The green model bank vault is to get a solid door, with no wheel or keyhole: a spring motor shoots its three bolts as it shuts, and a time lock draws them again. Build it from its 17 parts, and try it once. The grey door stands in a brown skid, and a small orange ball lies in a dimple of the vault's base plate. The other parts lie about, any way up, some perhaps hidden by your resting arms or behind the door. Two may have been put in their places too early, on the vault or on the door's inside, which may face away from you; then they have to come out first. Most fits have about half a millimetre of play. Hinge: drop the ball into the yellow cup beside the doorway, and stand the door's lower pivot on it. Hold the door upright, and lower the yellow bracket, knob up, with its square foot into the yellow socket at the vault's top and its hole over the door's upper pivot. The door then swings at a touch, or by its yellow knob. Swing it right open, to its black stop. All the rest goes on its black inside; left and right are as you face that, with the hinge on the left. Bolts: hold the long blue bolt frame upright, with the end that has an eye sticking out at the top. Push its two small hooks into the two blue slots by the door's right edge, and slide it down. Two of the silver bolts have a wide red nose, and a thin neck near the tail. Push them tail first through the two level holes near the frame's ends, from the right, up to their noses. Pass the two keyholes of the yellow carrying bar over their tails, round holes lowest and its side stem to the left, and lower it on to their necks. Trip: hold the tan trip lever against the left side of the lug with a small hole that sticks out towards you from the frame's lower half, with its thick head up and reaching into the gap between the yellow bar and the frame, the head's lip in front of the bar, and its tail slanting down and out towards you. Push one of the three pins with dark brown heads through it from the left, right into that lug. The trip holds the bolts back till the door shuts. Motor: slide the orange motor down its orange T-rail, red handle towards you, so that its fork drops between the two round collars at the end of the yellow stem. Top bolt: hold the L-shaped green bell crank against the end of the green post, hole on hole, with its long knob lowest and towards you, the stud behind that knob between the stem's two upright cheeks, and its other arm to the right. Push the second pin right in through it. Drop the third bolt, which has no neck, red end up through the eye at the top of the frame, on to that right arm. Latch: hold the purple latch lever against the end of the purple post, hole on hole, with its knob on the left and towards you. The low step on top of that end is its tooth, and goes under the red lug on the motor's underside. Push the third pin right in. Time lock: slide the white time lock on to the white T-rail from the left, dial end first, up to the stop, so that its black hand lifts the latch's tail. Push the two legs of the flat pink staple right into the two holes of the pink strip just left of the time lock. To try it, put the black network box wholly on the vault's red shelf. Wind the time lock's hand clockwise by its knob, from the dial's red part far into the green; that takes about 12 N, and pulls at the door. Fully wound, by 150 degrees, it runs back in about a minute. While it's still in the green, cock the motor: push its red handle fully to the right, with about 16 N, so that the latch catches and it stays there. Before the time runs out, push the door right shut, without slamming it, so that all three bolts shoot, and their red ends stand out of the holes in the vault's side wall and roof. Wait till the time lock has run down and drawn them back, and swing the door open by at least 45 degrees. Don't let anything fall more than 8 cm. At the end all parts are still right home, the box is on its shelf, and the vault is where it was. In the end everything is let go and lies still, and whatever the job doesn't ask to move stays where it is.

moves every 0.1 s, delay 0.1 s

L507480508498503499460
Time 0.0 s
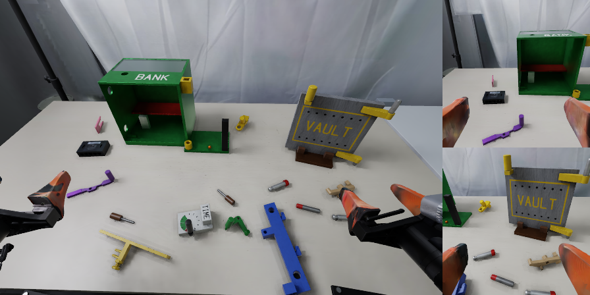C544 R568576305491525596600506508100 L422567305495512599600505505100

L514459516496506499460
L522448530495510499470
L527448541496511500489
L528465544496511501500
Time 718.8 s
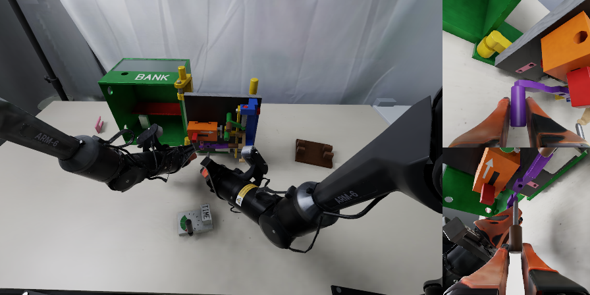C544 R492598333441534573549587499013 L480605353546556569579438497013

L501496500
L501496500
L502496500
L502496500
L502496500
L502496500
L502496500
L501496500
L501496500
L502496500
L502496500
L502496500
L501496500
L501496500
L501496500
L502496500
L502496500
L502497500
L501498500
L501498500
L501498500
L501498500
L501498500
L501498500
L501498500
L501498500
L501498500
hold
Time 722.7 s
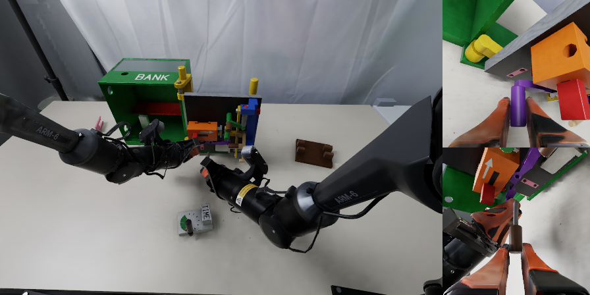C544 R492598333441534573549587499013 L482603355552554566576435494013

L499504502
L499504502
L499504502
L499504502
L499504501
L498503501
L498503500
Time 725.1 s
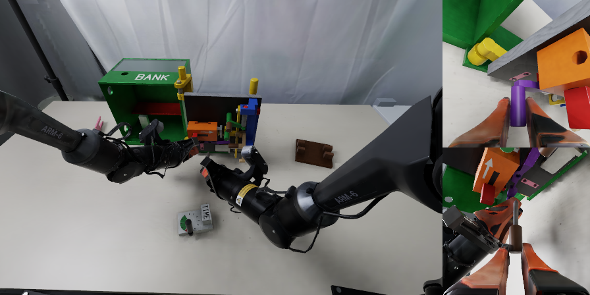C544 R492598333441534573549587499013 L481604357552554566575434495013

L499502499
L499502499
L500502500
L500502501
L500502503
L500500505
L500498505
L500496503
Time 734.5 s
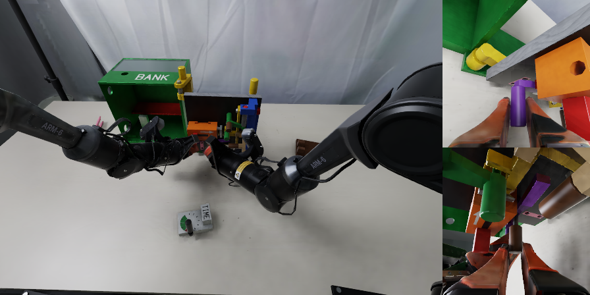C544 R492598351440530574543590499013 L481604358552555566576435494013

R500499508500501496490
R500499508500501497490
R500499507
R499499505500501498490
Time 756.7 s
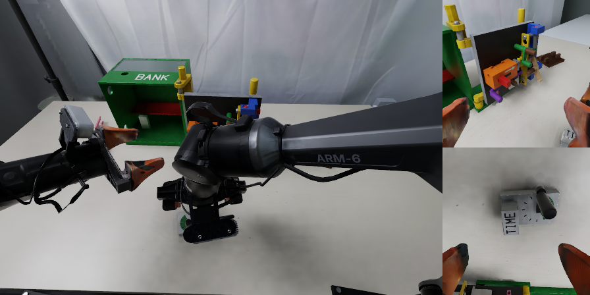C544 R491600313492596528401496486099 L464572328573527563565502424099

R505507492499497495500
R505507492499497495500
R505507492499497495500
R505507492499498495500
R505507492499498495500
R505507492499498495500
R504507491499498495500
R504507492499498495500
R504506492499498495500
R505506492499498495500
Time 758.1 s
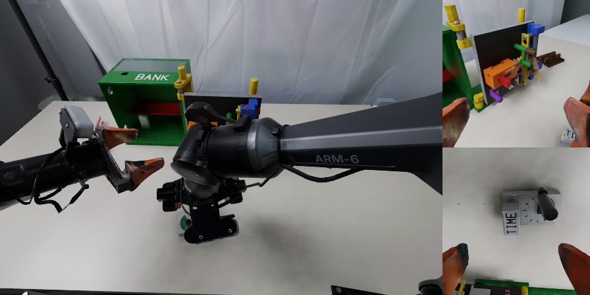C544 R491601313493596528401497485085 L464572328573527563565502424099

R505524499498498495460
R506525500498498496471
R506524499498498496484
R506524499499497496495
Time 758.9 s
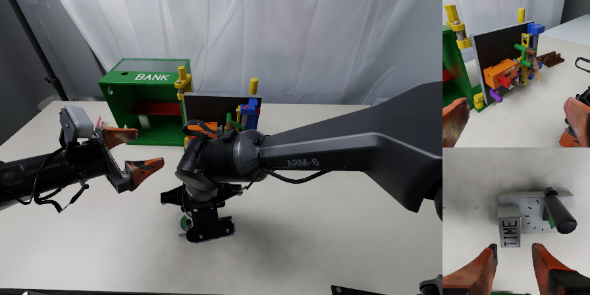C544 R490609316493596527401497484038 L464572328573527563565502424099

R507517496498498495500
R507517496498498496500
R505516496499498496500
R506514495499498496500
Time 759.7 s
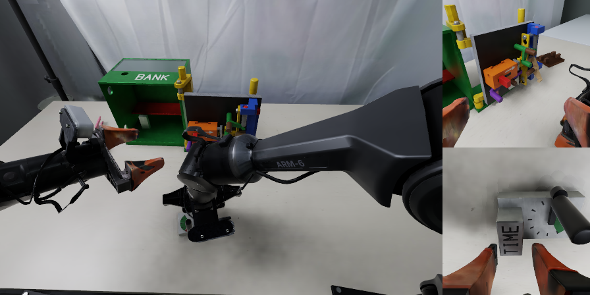C544 R490613318493596527401497484038 L464572328573527563565502424099

R508509492498499496500
R507509492498499496500
R507509492498499496500
R507509492498499496500
R507509492498499496500
R507509492498499496500
R507508492498499496500
R504506494499499497500
R502503495
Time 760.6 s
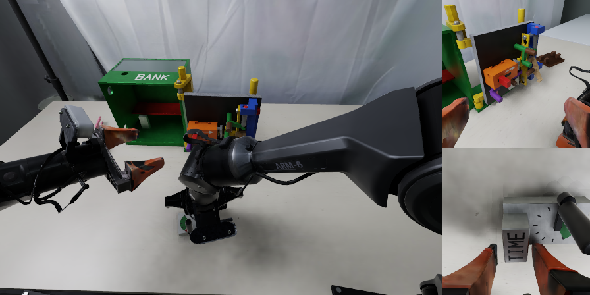C544 R491615317495596526401499484038 L464572328573527563565502424099

R501502496
R501501496
R501501497
R501501497
R501501497
R501501497
R501501497
R501501497
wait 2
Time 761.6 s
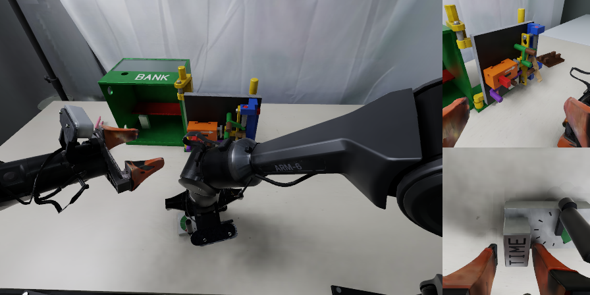C544 R492615316495597525402500483038 L464572328573527563565502424099

hold
R501500500500500500462
R501500500500500500462
R500500500500500500477
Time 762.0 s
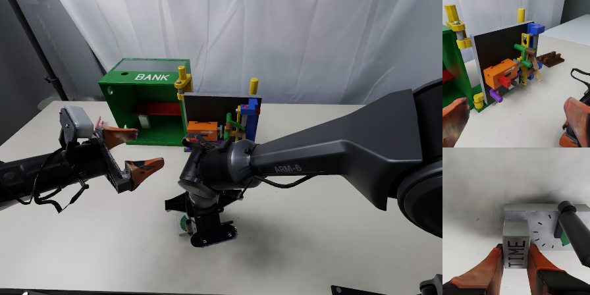C544 R492615316495597525402500482021 L464572328573527563565502424099

R500500500500500500479
R500499500500500500479
R500500500500500500479
R500500500
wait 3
R503482497504500502490
R505464493509501504490
R511461482506505509490
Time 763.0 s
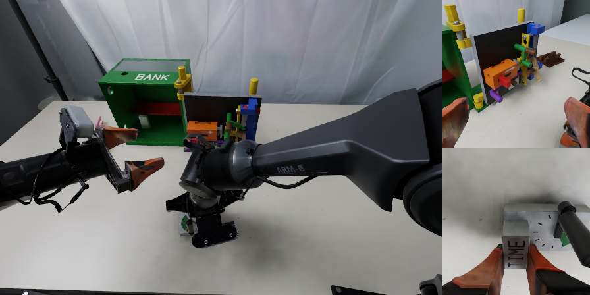C544 R493612315496596528402501482022 L464572328573527563565502424099

R512465474501508514490
R510478476498508513490
R505487477495510515490
R499491475493512518490
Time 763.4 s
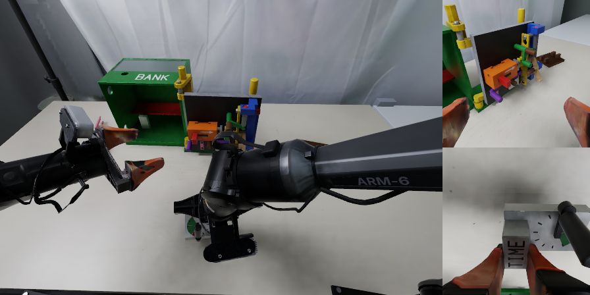C544 R499605307489595529401491491022 L464572328573527563565502424099

R495493475491514520490
R491494476490516521490
R487495480491517521490
R485495483491517521490
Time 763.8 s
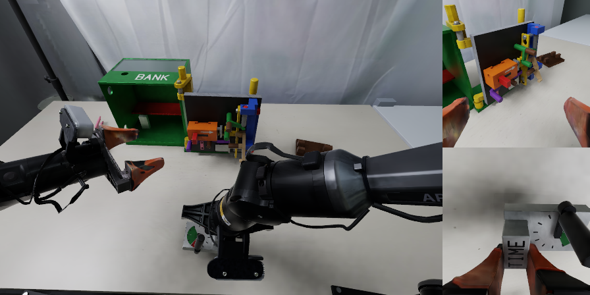C544 R500605299477595522404474509022 L464572328573527563565502424099

R483495486491518520490
R482495489491518520490
R481494493492519519490
R481494496492519519490
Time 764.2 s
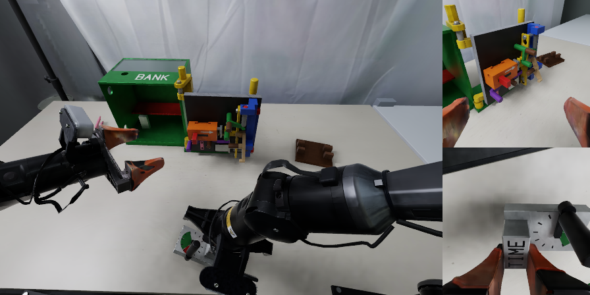C544 R497607294465592518413461530022 L464572328573527563565502424099

R480493499493520519490
R480493501493520518490
R480493505493521518490
R481494507493522517490
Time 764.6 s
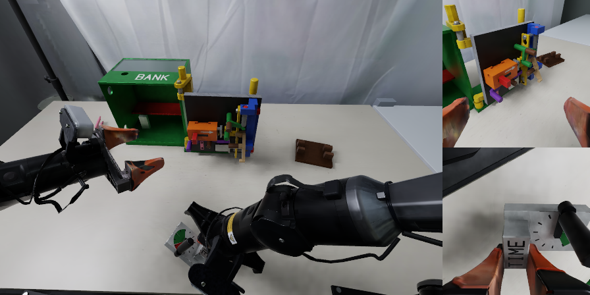C544 R493606293455587519428451550022 L464572328573527563565502424099

R483495509493522516490
R484495511494523516490
R484495514495523516490
R485495517495523516490
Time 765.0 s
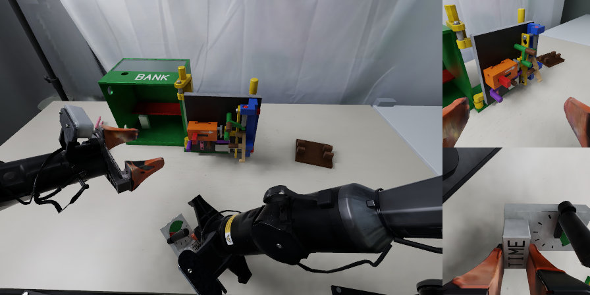C544 R489607294448582524449448568022 L464572328573527563565502424099

R486495519496523515490
R487495521496524515490
R489495522497523514490
R491495521498521513490
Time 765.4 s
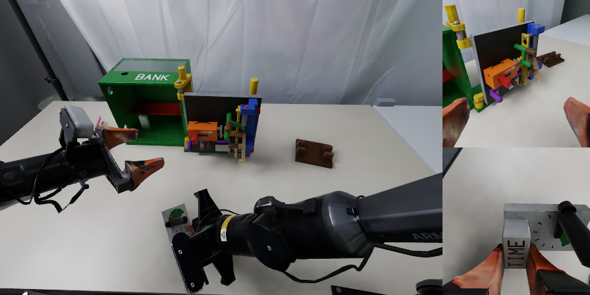C544 R486608299445577532474447581022 L464572328573527563565502424099

R493494519499517511490
R494494517500514509490
R494494516501513508490
R494494516501512508490
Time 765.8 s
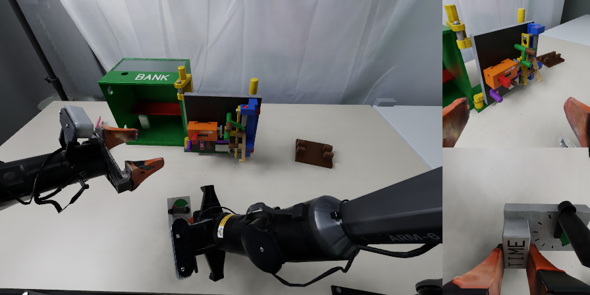C544 R485609302445574539489448584022 L464572328573527563565502424099

R494493516501512509490
R493491515501511508490
R493490512502508507490
R494490510502505505490
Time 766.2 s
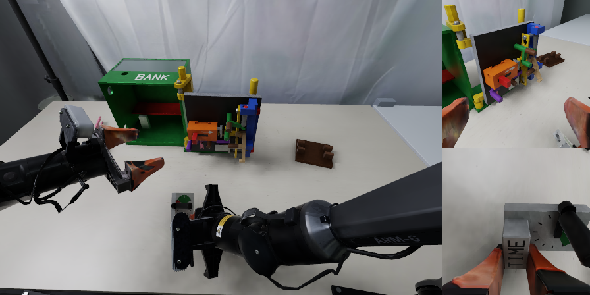C544 R486610305447572544501449586022 L464572328573527563565502424099

R493490509503503505490
R493490508503502504490
R493490507503502504490
R493490507503501504490
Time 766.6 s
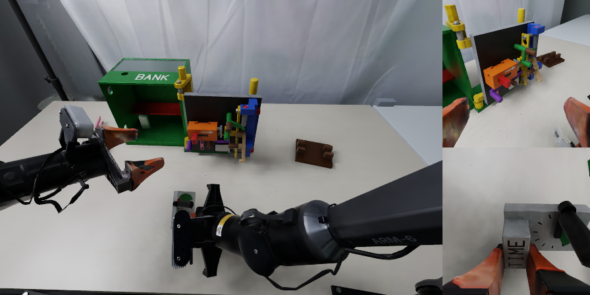C544 R486610305447572544503449586022 L464572328573527563565502424099

R493489507503501504490
R493490507503501504490
R493490506503501504490
R493490506503501504490
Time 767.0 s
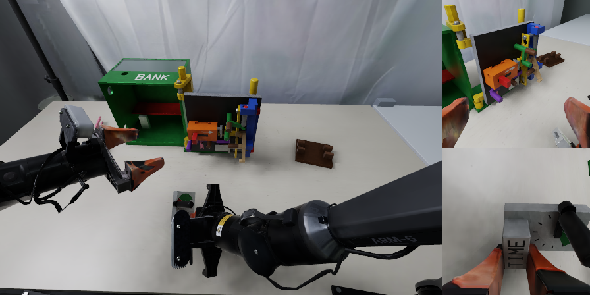C544 R485610305446572544502449586022 L464572328573527563565502424099

R493490507503502504490
R493490507503502504490
R494490507503501504490
R493491515503509507490
R493492522502516510490
R494492529502521513490
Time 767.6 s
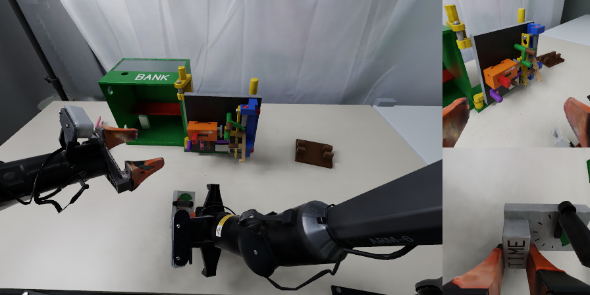C544 R485611307447571547508449586022 L464572328573527563565502424099

R495490532502524515490
R496490533503525515490
R496490532504525515490
R498490532505525515490
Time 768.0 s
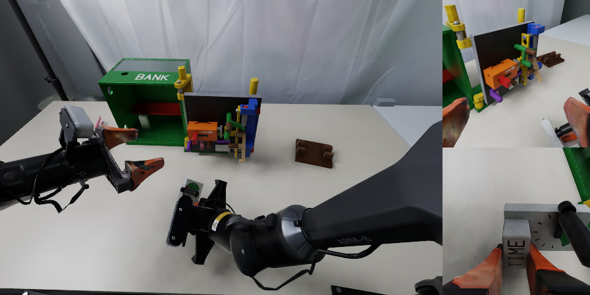C544 R486612315454565560535451580022 L464572328573527563565502424099

R499490532506524514490
R500490531506524514490
R501490530507524514490
R502490530507524515490
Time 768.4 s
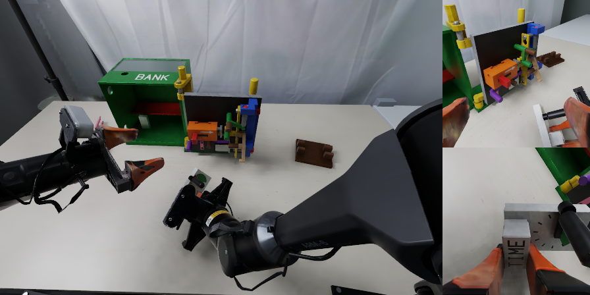C544 R486612322462559571556453569022 L464572328573527563565502424099

R503490529508524515490
R503490528508524515490
R503490526509524515490
R502490524509523515490
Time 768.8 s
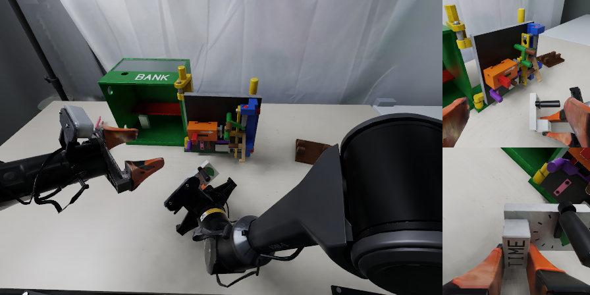C544 R488613330476550583578459547022 L464572328573527563565502424099

R501490523510523515490
R499490521510522515490
R497491520510522516490
R495491518510521517490
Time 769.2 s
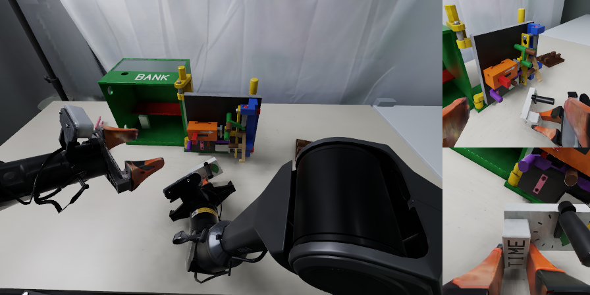C544 R487614336489541591592469525022 L464572328573527563565502424099

R492490517510520518490
R487489516509518519490
R484489514509517519490
R488489510507512514490
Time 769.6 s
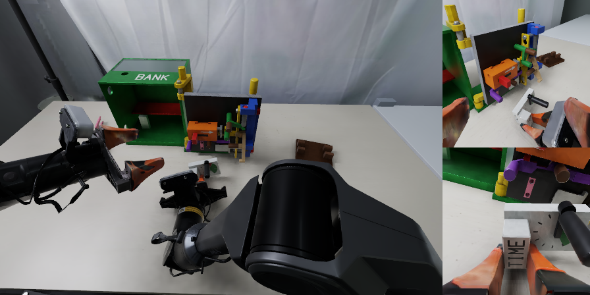C544 R483614340499534594598484507022 L464572328573527563565502424099

R490489509506509511490
R491489510505507509490
R491489510505507509490
R493489509505507508490
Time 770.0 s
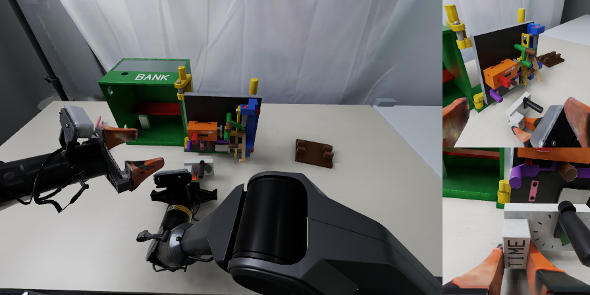C544 R479615342503531595600495498022 L464572328573527563565502424099

R497490508505506506490
R501492508504504504490
R503494509503503502490
R503496511503503502490
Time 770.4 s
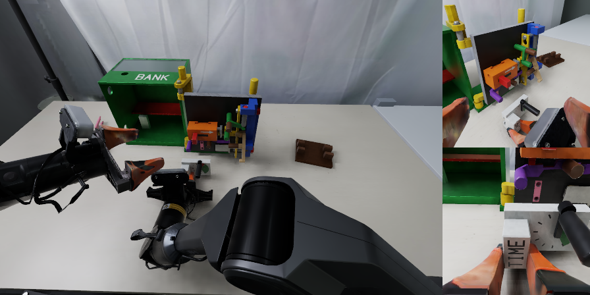C544 R477615343505530595600500495022 L464572328573527563565502424099

R502496511503503501490
R501493509503502502490
R501491507503502502490
R501490506503502502490
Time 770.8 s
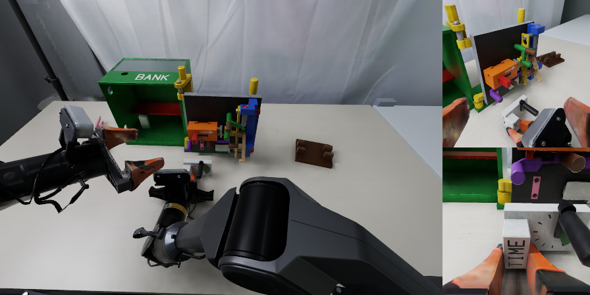C544 R477617344506530595600500494022 L464572328573527563565502424099

R501490506503502501490
R500490506503502501490
R500490506503501501490
R501490506503502501490
R501490506503502501490
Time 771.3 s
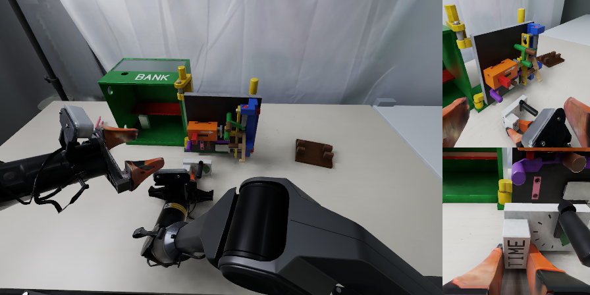C544 R477617345506530595600501494022 L464572328573527563565502424099

R501490506503502501490
R501490506503502501490
R502490506503502501490
R502490506503502501490
R502490506503502501490
R502490506503502501490
R502490506503502501490
R501491505503502501490
R500492503
R500494502
R500497501
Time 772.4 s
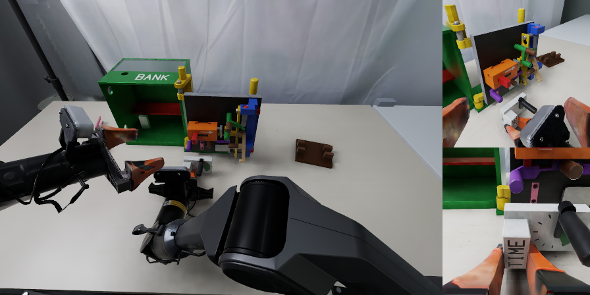C544 R477615346507528596600502492022 L464572328573527563565502424099

R500497500
R500497501
R500497501
R500497500
R500497500
R500497501
R500497501
R500497500
R500497500
R500497500
R500497501
R500497501
R501498505501499499490
R502499510501498498490
R502499516
R502500519
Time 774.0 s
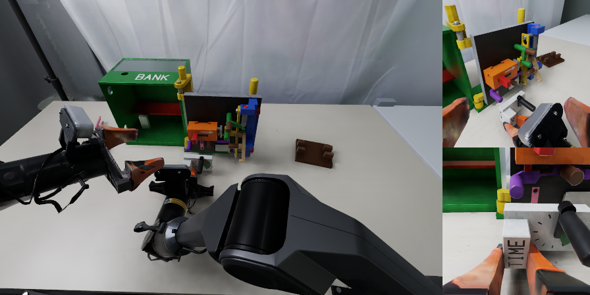C544 R478614349507526596600501493022 L464572328573527563565502424099

R501501520
R499502520
R499502519499498498490
R498503517
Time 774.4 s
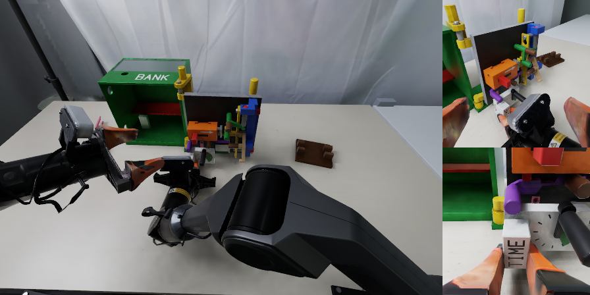C544 R479614355507526596600501493022 L464572328573527563565502424099

R498503512
R498503509
R498502508499499498490
R497502507
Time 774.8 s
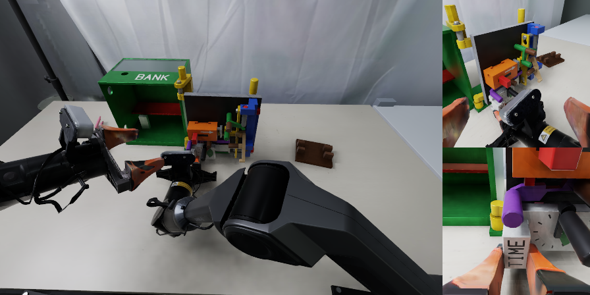C544 R479614359507526596600500493022 L464572328573527563565502424099

R497502507
R498503507
R498503506
R498502505
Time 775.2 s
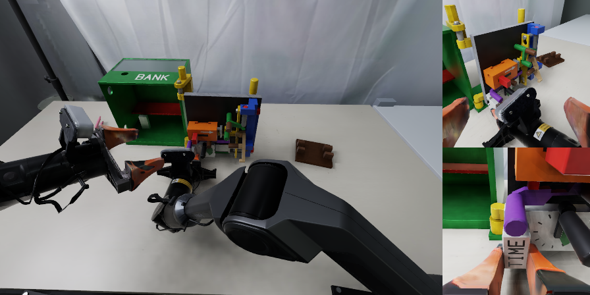C544 R479614361507526596600499493022 L464572328573527563565502424099

R498500503
R498500502
R497500501
R497500500
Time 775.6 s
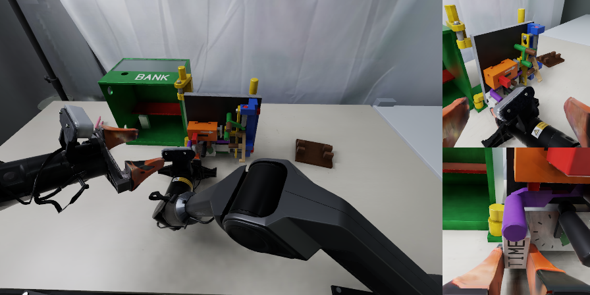C544 R479615362507526596600498493022 L464572328573527563565502424099

R497500500
R497500500
R497500500
R497500500
R498500500
R498499500
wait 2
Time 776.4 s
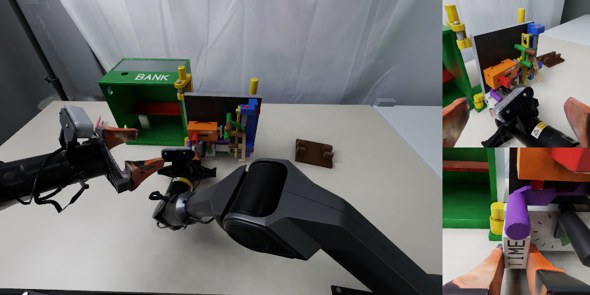C544 R479615362507527596600498494022 L464572328573527563565502424099

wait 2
R500499501500499499490
hold
R500498501501499500490
R501496501
R502496500
R502496500
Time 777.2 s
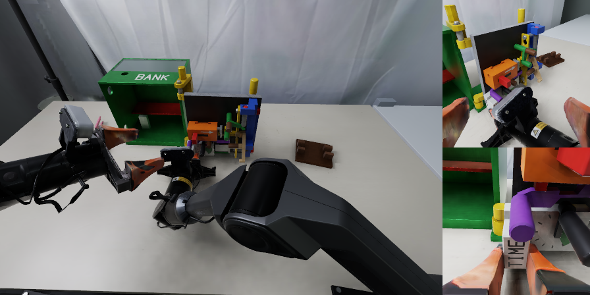C544 R478615362506527596600497495022 L464572328573527563565502424099

R502495500
R502496500500501501490
R502496500
R502497500
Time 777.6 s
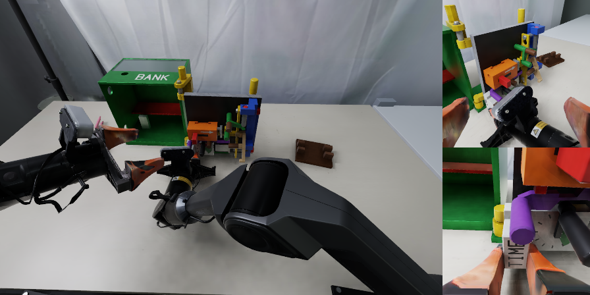C544 R478614362505527596600498495022 L464572328573527563565502424099

R502497500
R502497500
R502497500
R502497500
R502497500
R502499500
R502500500
R502500500
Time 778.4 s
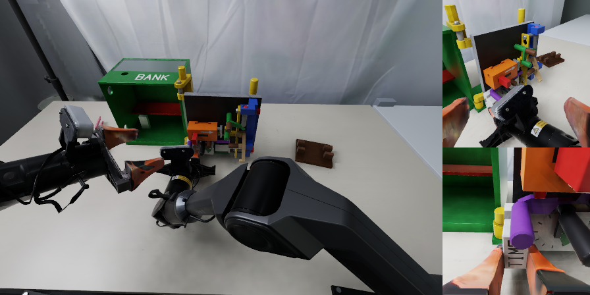C544 R479613362505527596600499495022 L464572328573527563565502424099

R502500500
R502500500
R502500500
R502500500
R502501500
R502500500
R502500500
R502501500
R502501501501500501490
R503501501
R504500501
R505500501
R506500501501501501490
R506500501
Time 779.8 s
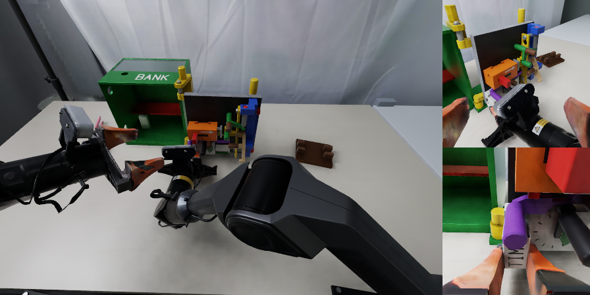C544 R479613362505527596600499495022 L464572328573527563565502424099

R506500502
R506500502
R507500502
R507500502
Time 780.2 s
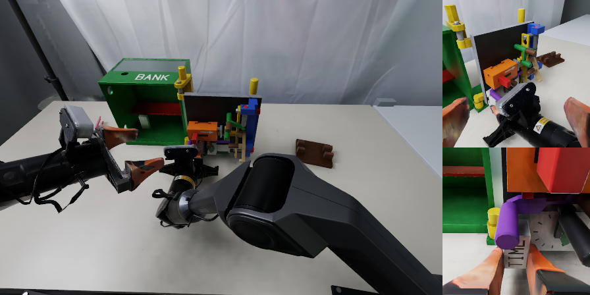C544 R481613362505527596600500495022 L464572328573527563565502424099

R506499502501502500490
R506499502
R505499502
R505499502
R505499502
R505499502
R505499502
R505499502
R505499502
R504499502
R504499502
R504499502
R504499502
R504499502
R504499502
R504499502
R503499502
R503499501
R503499501
R503499501
R503499501
R503499501
R503499501
R503499501
R502499501
R502499501
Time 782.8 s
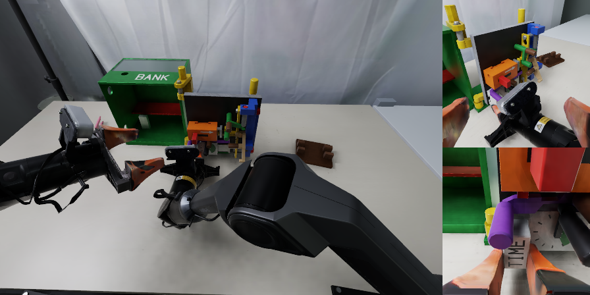C544 R481613362506526596600500494022 L464572328573527563565502424099

R502499501
R502499501
R502500501
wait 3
R502499501
hold
R501500499
R500500498500500499490
R503500499
R506500500
R507500500
R505500500
R504499500
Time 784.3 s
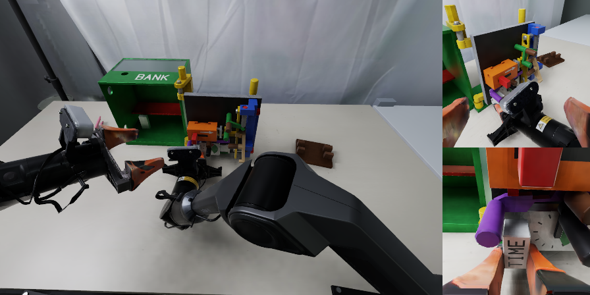C544 R483613362507526596600499493022 L464572328573527563565502424100

R503499500
R503499501
R503499501
R503500501
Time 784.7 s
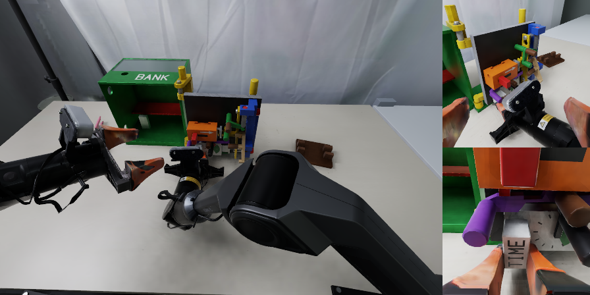C544 R485613362507525596600499493022 L464572328573527563565502424100

R502500500
hold
hold
hold
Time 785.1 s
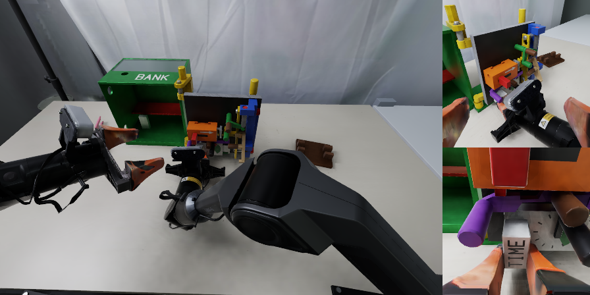C544 R485613362507525596600499493022 L464572328573527563565502424100

hold
hold
hold
R498500500
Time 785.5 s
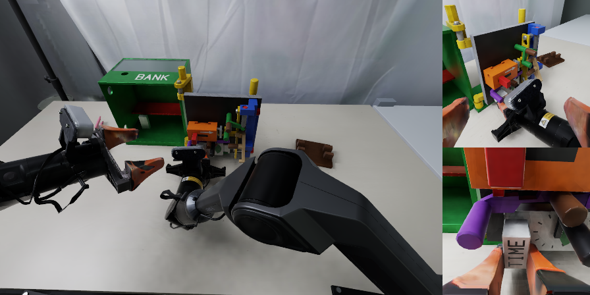C544 R486613362507526596600499493022 L464572328573527563565502424100

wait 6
R501500501
R504499501500501501490
R506500501
R508500501
R509500500
